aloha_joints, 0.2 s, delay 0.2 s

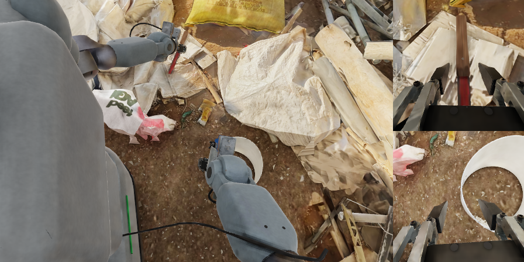R joints 8 80 -94 90 91 -24 13, 317 151 138, 2 45 -89, 94 -31 -14, 55. L joints 65 -56 -49 -46 -54 14 -18, 317 787 43, 33 61 -72, 88 -48 0, 50. Camera 196 -173 1008, 10 46 -88, 98 -21 0
[1.137, -0.982, -0.849, -0.800, -0.935, 0.243, -0.308, 0.49, 0.148, 1.388, -1.637, 1.563, 1.586, -0.425, 0.219, 0.54]

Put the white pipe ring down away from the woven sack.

[1.235, -0.991, -0.895, -0.974, -0.968, 0.305, -0.388, 0.50, 0.104, 1.431, -1.645, 1.487, 1.567, -0.408, 0.200, 0.55]
